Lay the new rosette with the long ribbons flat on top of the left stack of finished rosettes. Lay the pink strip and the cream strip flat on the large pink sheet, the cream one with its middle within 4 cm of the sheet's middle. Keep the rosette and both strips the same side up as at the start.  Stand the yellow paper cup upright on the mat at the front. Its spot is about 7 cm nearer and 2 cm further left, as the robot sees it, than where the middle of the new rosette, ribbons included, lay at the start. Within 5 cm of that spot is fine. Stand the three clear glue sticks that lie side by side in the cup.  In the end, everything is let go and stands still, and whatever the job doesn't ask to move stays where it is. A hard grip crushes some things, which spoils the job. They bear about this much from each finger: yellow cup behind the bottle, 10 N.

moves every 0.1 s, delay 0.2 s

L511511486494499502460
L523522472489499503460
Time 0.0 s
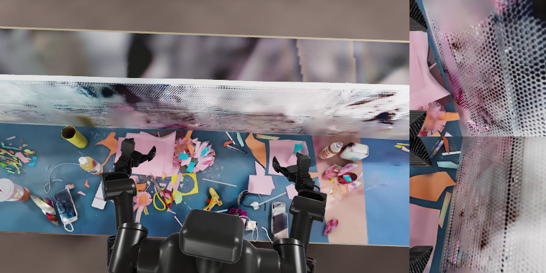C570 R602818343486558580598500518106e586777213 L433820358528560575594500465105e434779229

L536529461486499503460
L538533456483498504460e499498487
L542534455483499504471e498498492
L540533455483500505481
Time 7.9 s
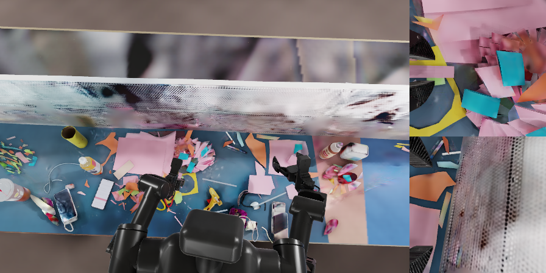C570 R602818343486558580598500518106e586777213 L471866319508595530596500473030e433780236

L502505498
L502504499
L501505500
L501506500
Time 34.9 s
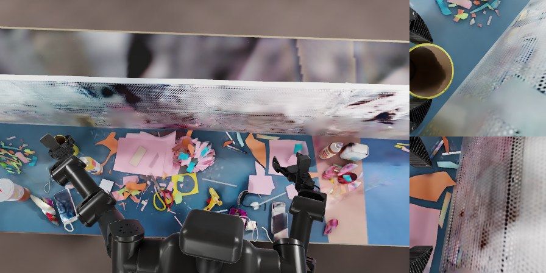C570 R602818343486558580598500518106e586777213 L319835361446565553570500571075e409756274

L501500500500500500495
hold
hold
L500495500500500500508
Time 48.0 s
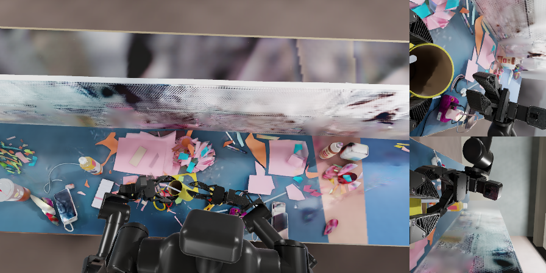C570 R489809299404498529529502596021e592775219 L475825300592538512519486403073e415769213

R555516499484520498500
R555516499484520498500e518476463
R555516498484519498500e515476466
R556516500484520498500
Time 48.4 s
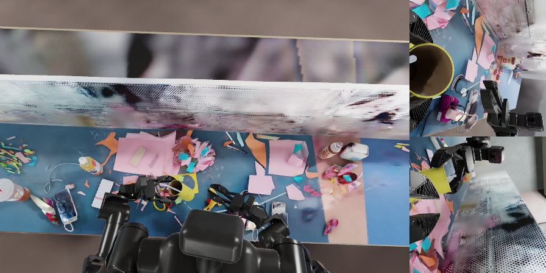C570 R513815300416508554555521581021e603766204 L475825300592538512519486403073e415769213

R556516500485520497500
R554515499485519498500
R554515499484519498500
R555515500484519498500
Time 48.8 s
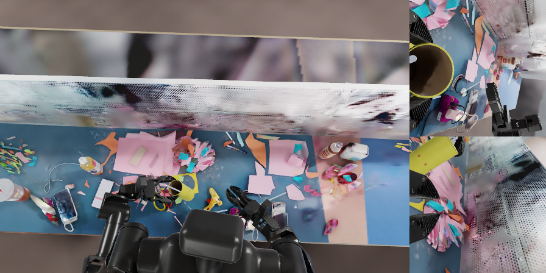C570 R537822301437524573576536554021e609757193 L475825300592538512519486403073e415769213

R554514500485519498500
R554514500485519498500e503484486
R553513500485519498500e501487487
R555512502485520498500
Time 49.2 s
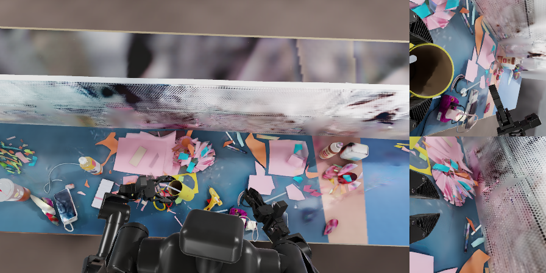C570 R562830300463546581588544515021e613748187 L475825300592538512519486403073e415769213

R554512502486519498500
R554512503486519498500
R554512503485519498500
R554510504486519498500
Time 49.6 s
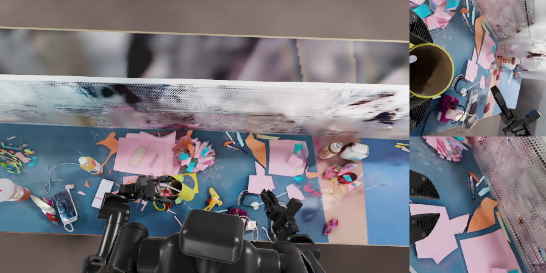C570 R583835300485563577589543482021e614745185 L475825300592538512519486403073e415769213

R551510507487519498500e497512508
R548514506486519498500e494518512
R538517506486520498500
R531520507487520498500
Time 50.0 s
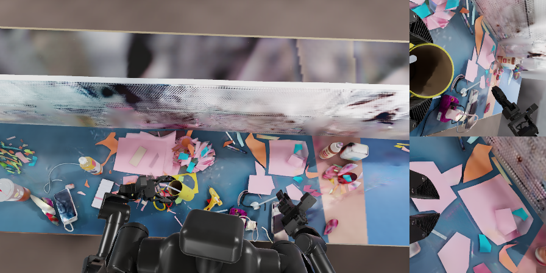C570 R607843299509581558577531444021e613749189 L475825300592538512519486403073e415769213

R516526506487519499500
R508529505486519499500
R500529505487518500500
R499528506488517500500
